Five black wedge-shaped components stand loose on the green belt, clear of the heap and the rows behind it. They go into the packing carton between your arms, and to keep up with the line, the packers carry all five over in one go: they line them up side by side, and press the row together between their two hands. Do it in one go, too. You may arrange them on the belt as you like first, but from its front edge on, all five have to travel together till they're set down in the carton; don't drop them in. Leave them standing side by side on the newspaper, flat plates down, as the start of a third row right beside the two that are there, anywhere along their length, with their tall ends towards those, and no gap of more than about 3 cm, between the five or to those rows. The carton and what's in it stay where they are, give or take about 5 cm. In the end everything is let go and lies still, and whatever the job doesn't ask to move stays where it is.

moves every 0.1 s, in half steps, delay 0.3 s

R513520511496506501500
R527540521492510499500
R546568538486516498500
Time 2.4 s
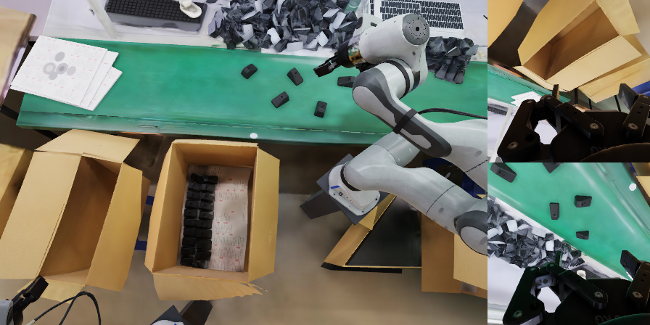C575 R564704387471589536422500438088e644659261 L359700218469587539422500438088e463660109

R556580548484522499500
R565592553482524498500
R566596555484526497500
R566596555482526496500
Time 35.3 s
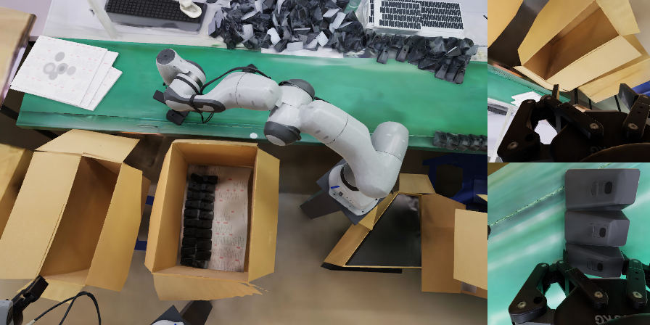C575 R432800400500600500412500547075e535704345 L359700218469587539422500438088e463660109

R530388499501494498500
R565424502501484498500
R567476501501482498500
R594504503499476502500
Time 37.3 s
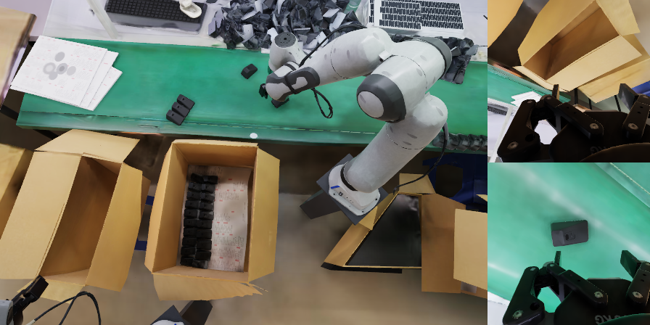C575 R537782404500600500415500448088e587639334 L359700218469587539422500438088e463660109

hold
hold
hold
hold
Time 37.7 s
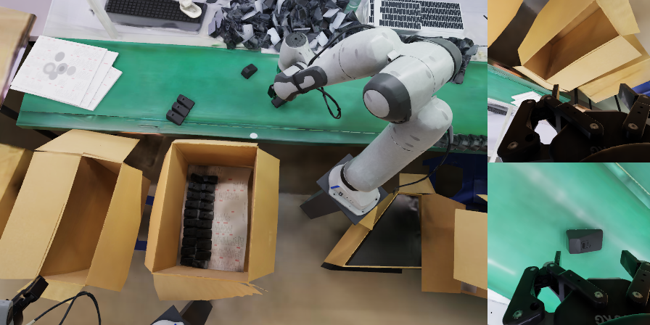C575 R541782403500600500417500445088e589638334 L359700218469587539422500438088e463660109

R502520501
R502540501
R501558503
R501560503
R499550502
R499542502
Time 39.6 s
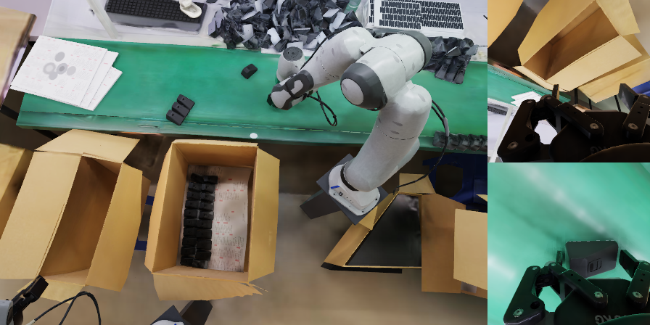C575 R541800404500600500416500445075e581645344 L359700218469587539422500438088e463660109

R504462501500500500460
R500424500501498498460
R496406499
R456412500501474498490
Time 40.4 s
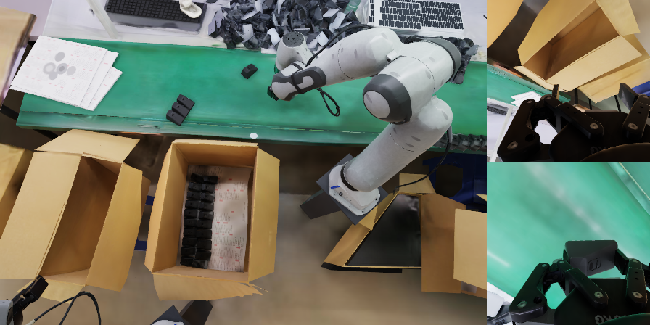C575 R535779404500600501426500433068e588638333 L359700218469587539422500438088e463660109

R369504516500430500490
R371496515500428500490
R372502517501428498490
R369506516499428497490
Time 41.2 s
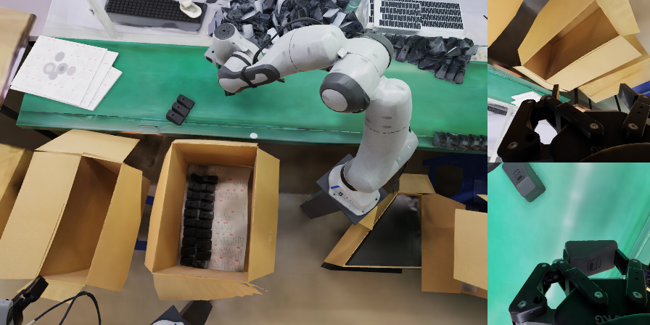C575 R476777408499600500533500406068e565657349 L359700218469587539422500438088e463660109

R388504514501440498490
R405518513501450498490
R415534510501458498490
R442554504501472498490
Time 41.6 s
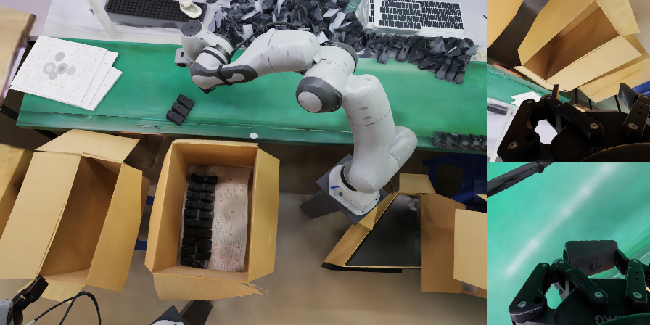C575 R451778410499600500575500434068e552676355 L359700218469587539422500438088e463660109

R466564501501486498490
R487560502502494501490
R494552500
R498542499
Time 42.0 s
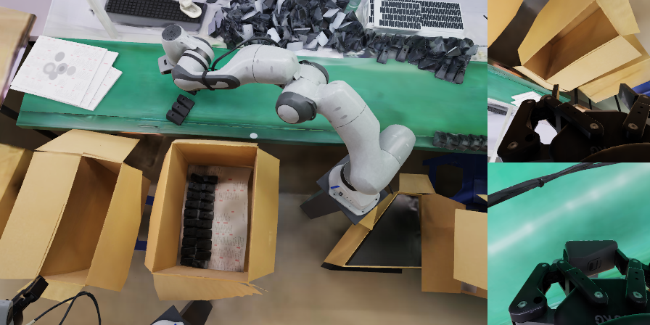C575 R439786410500600499587499451068e543695356 L359700218469587539422500438088e463660109

R498538499
R496528501
R496522499
R497510501
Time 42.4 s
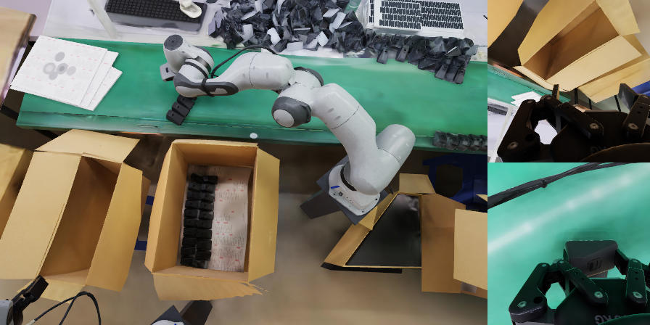C575 R438797410500600499588500452068e541702356 L359700218469587539422500438088e463660109

hold
hold
hold
hold
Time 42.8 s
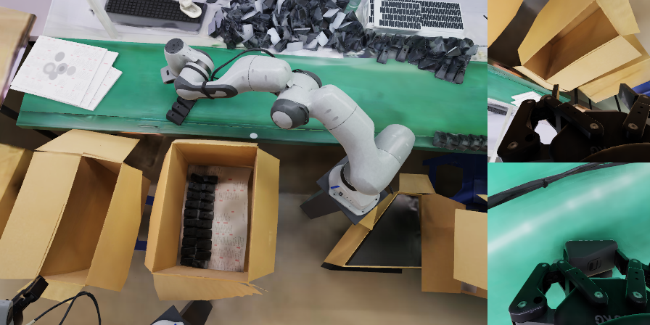C575 R438800410500600499588500452068e541705355 L359700218469587539422500438088e463660109

hold
hold
hold
R500500500500500500520
R500498500500498500520
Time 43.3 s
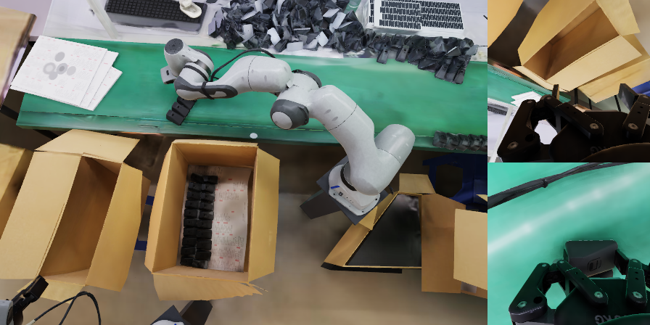C575 R437800410500600500588500452068e541705355 L359700218469587539422500438088e463660109

R500474500500498500520
R500448500500500500513
R512410502499508497500
R524390504498516499500
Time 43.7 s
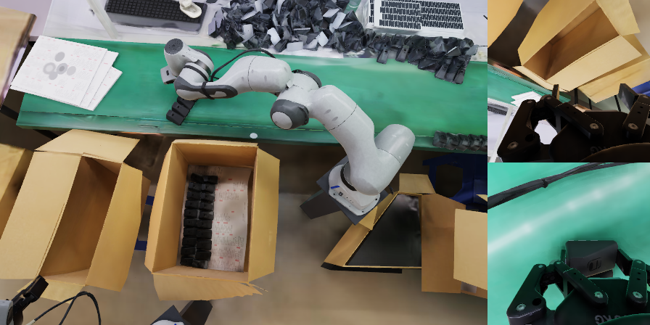C575 R437799410500600500588500453079e541704355 L359700218469587539422500438088e463660109

R562422522498542499500
R594464535498566499500
R608504544497572501500
R599508539499572502500
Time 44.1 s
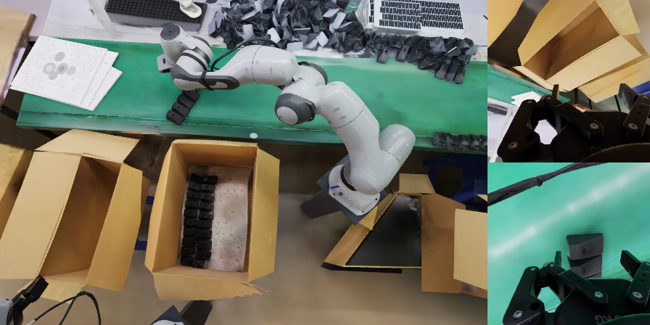C575 R440781412500600501582500442088e544692356 L359700218469587539422500438088e463660109

R598506534500572500500
R596506535500572500500
R599508539499572502500
R599506539499572502500
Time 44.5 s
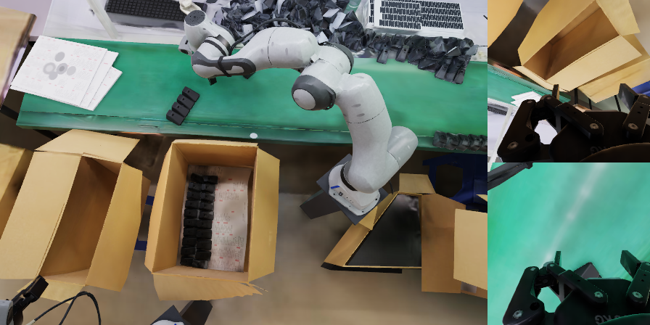C575 R462780422501600500539500408088e555675358 L359700218469587539422500438088e463660109

R600506537500572500500
R598506536500572500500
R589506535500566500500
R584506534500562500500
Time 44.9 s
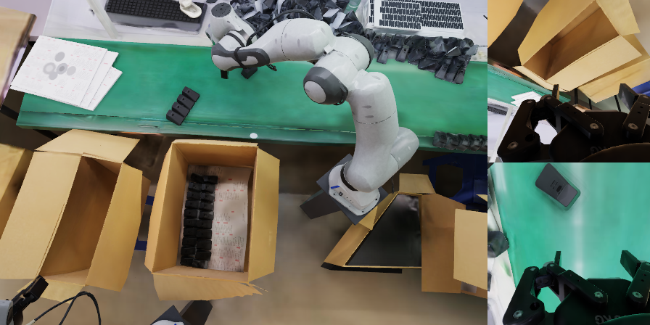C575 R482781432500600500484500401088e563666358 L359700218469587539422500438088e463660109

R562502522500548500500
R546502515499532502500
R520500502499516502500
R507500498
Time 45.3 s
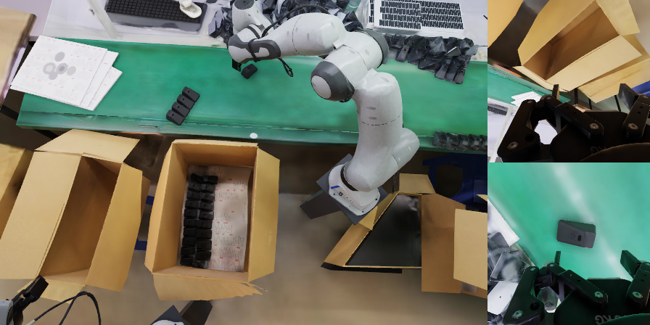C575 R501782441501600500439500421088e568662358 L359700218469587539422500438088e463660109

R498500493
R499498496
R503498497
R503498497
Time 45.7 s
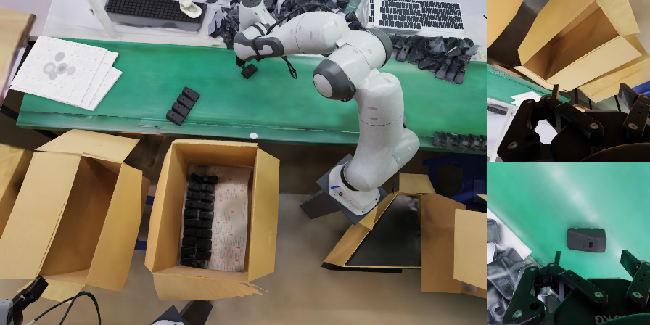C575 R505783442500600500431500427088e569661358 L359700218469587539422500438088e463660109

R503500497
R503500497
R501500496
R501500496
R501500496
R501500496
R501500496
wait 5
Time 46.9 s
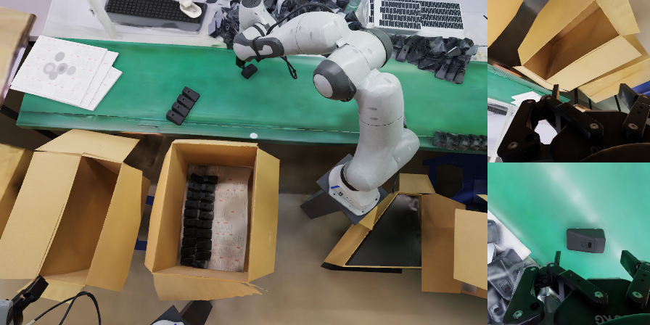C575 R505783442500600500431500428088e569661358 L359700218469587539422500438088e463660109

R503520499
R503540499500502500500
R502558501
R499560502502504501500
R499548502
R497540501
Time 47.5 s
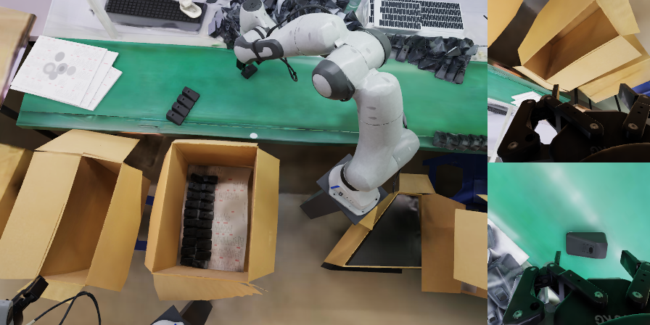C575 R506790441500600500430500428088e568663359 L359700218469587539422500438088e463660109

R497530501
R497522503
R499510504
hold
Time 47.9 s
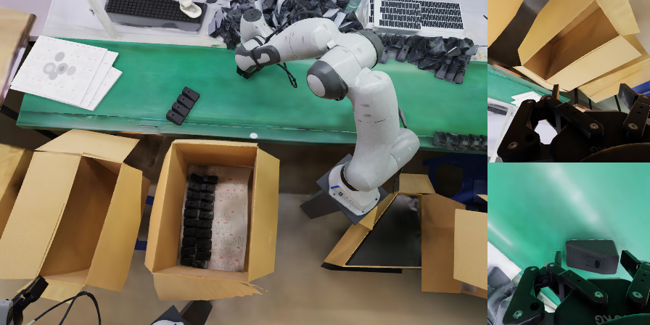C575 R506799441500600500430500429088e566667362 L359700218469587539422500438088e463660109

hold
hold
hold
R500502500498500499460 L508508521498506499500
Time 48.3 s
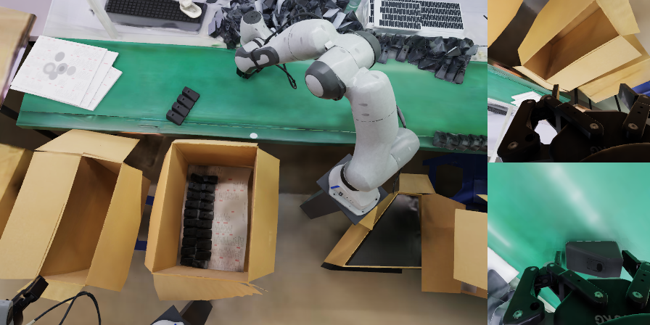C575 R506800441500600500430500429088e565668363 L359700218469587539422500438088e463660109

R500500500498500499460 L513514544496512501500
R500500500500500500460 L523524579494518500500
R500500500500500500460 L526528595494522500500
R500480500500500500460 L530532609492526498500
R500458500500500500460 L530534613492528498500
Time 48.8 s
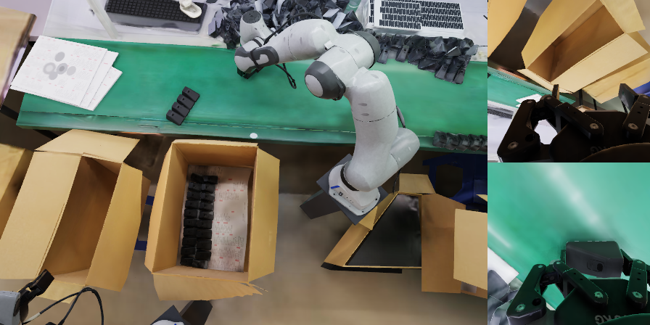C575 R506800441500600500429500429072e565669363 L361703224471588539418498443088e459656110

R497420497500502500460 L532534616494528498500
R496400492500504500490 L532534616494528500500
R451412478501530498490 L531532611494528500500
R409436464501554498490 L532532614494528498500
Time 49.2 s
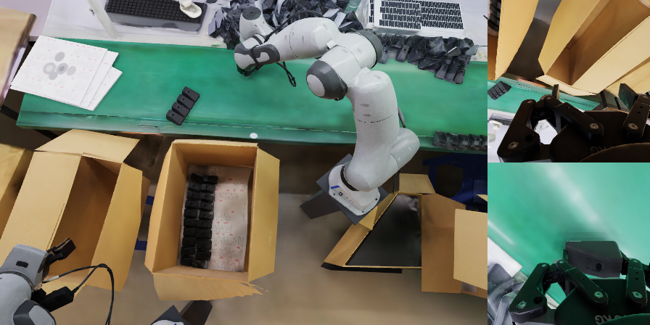C575 R505792442500600500429500430069e566666360 L369711250481590538407496463088e443642123

R373478457501564498490 L532534616497528497500
R374498461501572498490 L532534614499528497500
R380506469501572498490 L532534616498530499500
R375500465500570500490 L532534614498530499500
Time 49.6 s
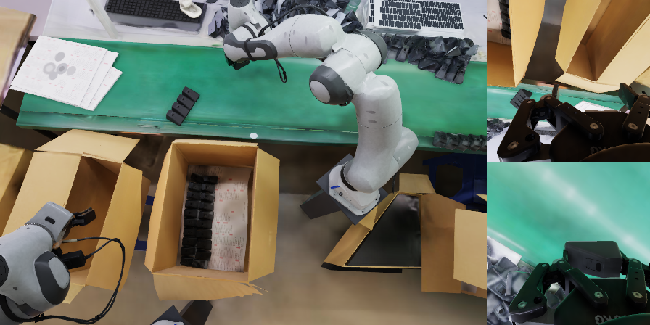C575 R488777435500600500409500458069e562664354 L377719273489592537401495484088e430634143

R381498463500566500490 L530534615499528497500
R392498469499562497490 L530534615499528497500
R405514475501554498490 L532532614499530497500
R413526476501546498490 L534532614499530497500
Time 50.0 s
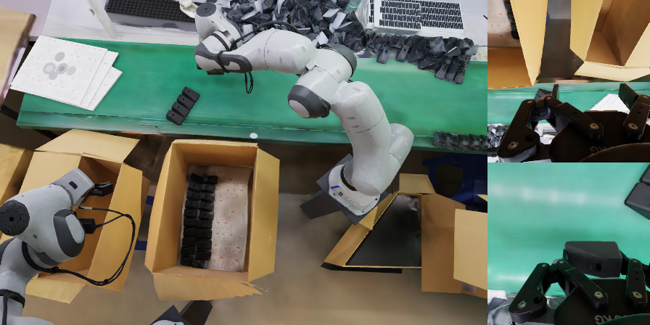C575 R465778427499600500400499505069e551674352 L383726294497593537400495504088e423633163

R442550483500532500490 L533536612501528498500
R465560491500518500490 L533542612501526498500
R487560500500508500490 L537552607501522498500
R492552498 L537556605501520498500
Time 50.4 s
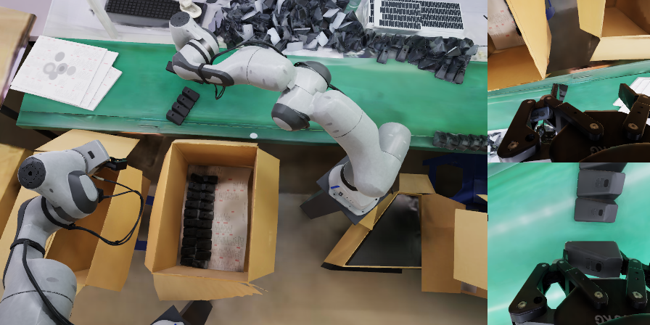C575 R445782421500600500409500542069e541692351 L390733318506593537403496526088e418638186

R495542496 L538566597503516499500
R496534499 L539570593503514497500
R496524499 L538578584503510499500
R496518499 L540580578501506498500
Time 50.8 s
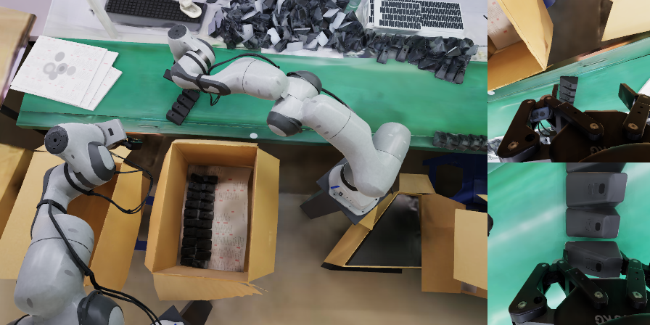C575 R443796419501600500412501547069e539706352 L399747342513593536409496542088e416652208

R495508496 L537580567
R494500494 L533576561
R490498486 L527568553
R488498479 L526564549
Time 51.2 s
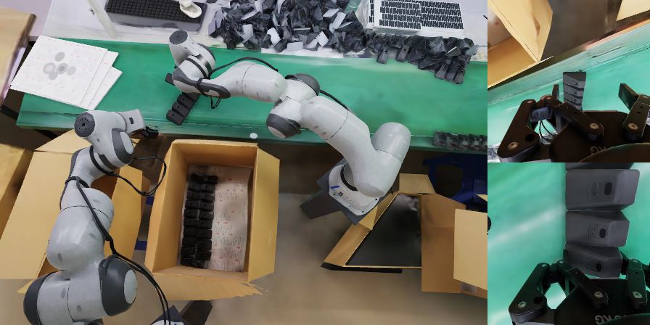C575 R442800419501600500412501547069e538709352 L408765357516592536412497547088e415668223

R487498475 L524554542
R485498474 L521552538
R485498474 L517542533
R485500474 L514538528
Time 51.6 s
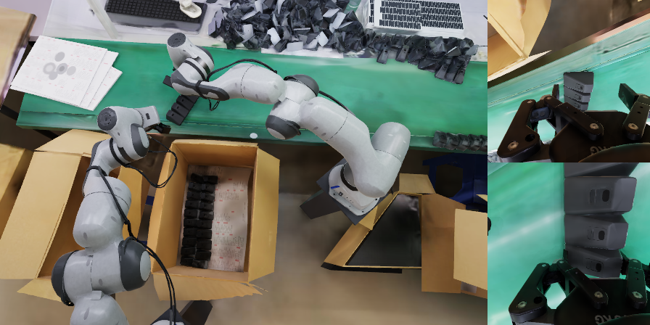C575 R440800415501600500412501547069e537709350 L414779367516592536412497547088e417683232

R488498477 L510528520
R488498477 L509524518
R491498482 L503512511
R492500487 L501502504
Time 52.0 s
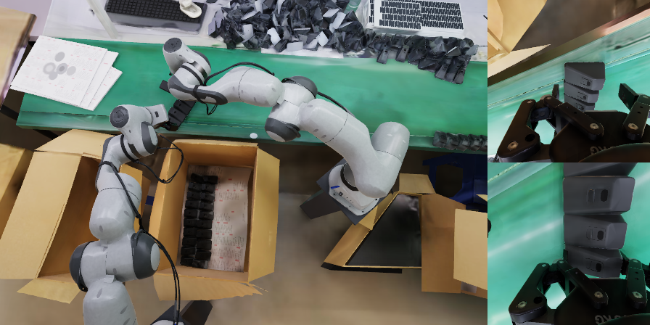C575 R437800410501600500412501547069e536707348 L417788372516592536412497547088e418694236

R496500494
R499498497
hold
hold
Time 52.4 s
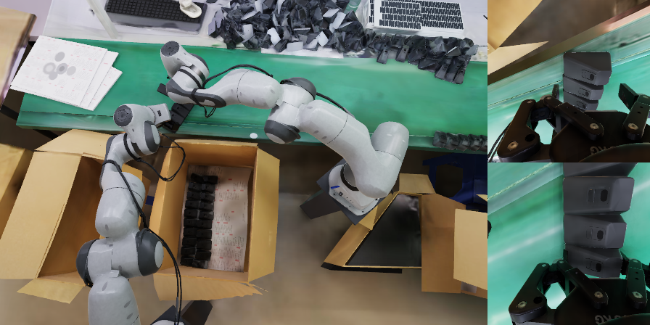C575 R436800407501600499412501548068e536707347 L418789374516592536412497547088e419699237

hold
hold
hold
hold
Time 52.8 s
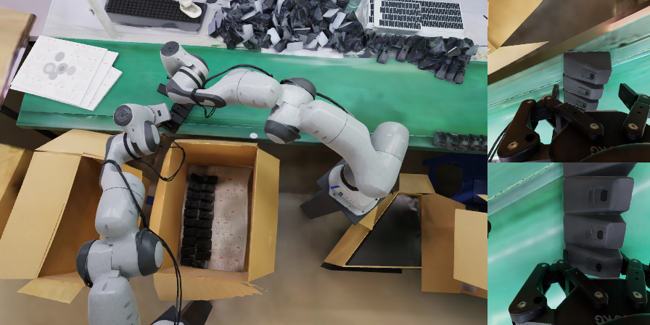C575 R436800407501600500412501548068e536707347 L418789374516592536412497547088e419698237

hold
hold
R498500499500500500520 L501516509
R498500499500500500520 L505532518
R497502497500500500520 L505540523502502501500
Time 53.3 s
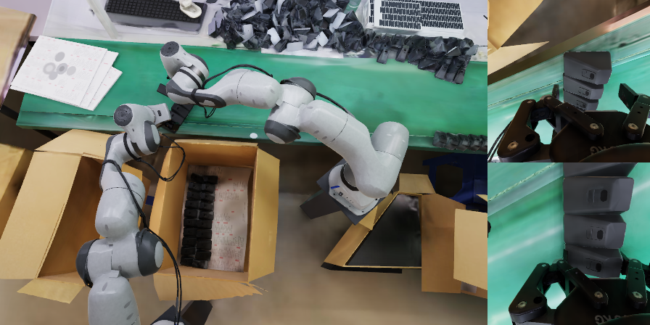C575 R436799407501600500412501548068e536706347 L418789374516592536412497547088e419699237

R497504495500500500513 L506536521
R495504490 L502524513
R492504487 L501522511
R492504485 L500520506
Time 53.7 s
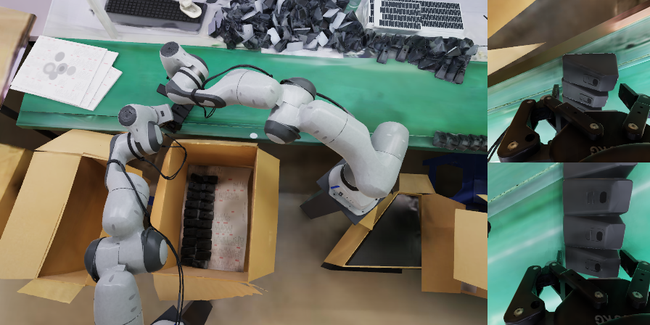C575 R435800406501600500412501548088e535706346 L419796377515592536412496548088e419710238

R492506485 L503516505
R495506490 L501506504
R496504494
Le500494500
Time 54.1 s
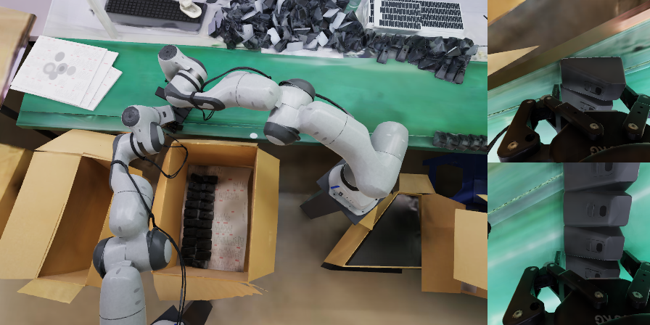C575 R433800403500600500412501548088e535706345 L419800378516592536412496548088e419718238

Le499486502
Le499486502
Le500486500
Le500486500
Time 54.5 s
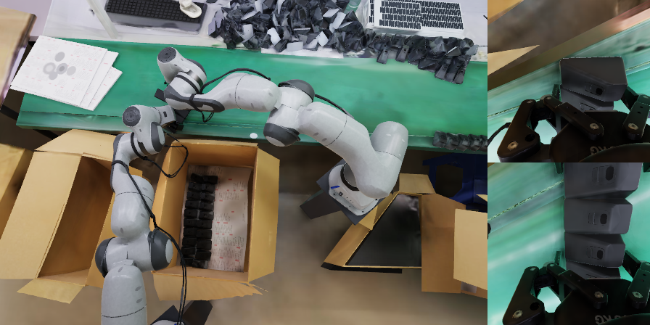C575 R433801402501600500412501548088e535707345 L419800378515592536412496548088e420720238

R501500503500500500482 L501500498503500499482e497476501
R501498503500500500482 L499498496503500499482e497468501
R502498501500500500485 L499498496500500500486
R500498500500500500495
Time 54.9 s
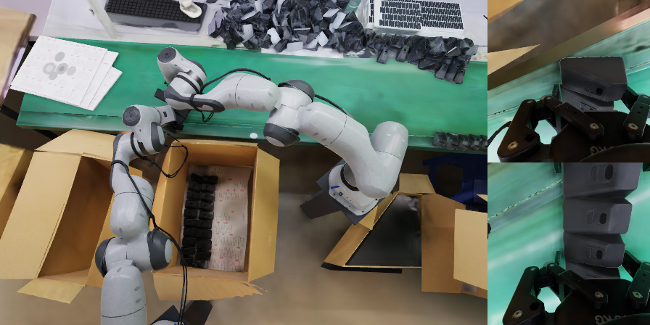C575 R433801402500600500412500548085e535707345 L419801378515592536412496548085e419719238

L497504501
L499504502
hold
hold
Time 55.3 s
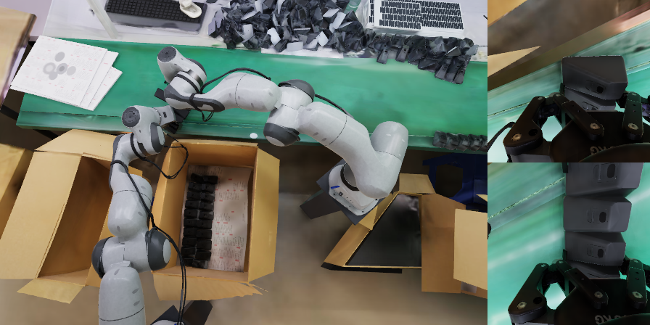C575 R433801402500600500412501548070e535707345 L420800378515592536412496548070e419716238

hold
hold
hold
hold
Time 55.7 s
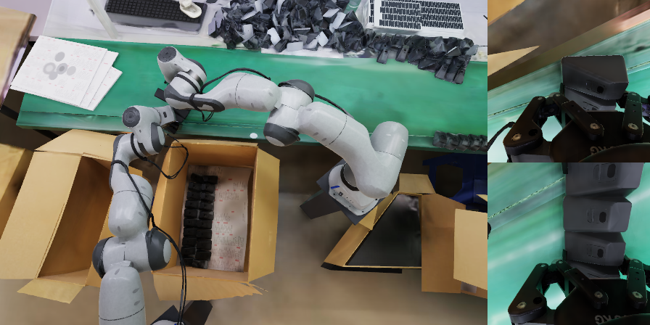C575 R433801402500600500412501548070e535707345 L420800378515592536412496548070e419716238

R500502500500500500460 L498502499500500500460
R500502500500500500460 L498504499500500500460
R500502500500500500460 L498504499500500500460
R500502500500500500460 L498504499500500500460
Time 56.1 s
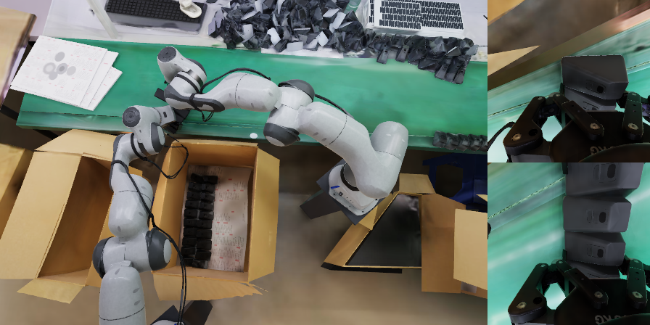C575 R433800402500600500412501548069e535707345 L420800378515592536412496548069e419717238

R500502500500500500460 L498504499500500500460
L498504499
L498504499
L498504499
